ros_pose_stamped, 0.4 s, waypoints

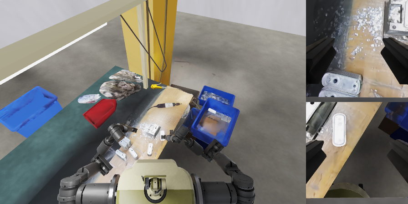R 459 -126 135, 50 1 -86, 0 -100 -1, 78. L 524 192 169, 48 -21 -85, -39 -92 0, 60. Camera -120 3 1274, 64 0 -77, -1 -100 -1
right_pose: {position: {x: 0.4593, y: -0.1265, z: 0.1346}, orientation: {x: -0.965, y: 0.000, z: -0.261, w: 0.006}}
right_gripper: {position: 0.0775}
left_pose: {position: {x: 0.5236, y: 0.1916, z: 0.1690}, orientation: {x: 0.943, y: -0.193, z: 0.267, w: 0.056}}
left_gripper: {position: 0.0605}

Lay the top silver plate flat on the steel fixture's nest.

right_pose: {position: {x: 0.5044, y: -0.0737, z: 0.1186}, orientation: {x: -0.944, y: -0.001, z: -0.329, w: 0.000}}
left_pose: {position: {x: 0.5217, y: 0.1910, z: 0.1671}, orientation: {x: 0.943, y: -0.192, z: 0.266, w: 0.057}}
left_gripper: {position: 0.0624}
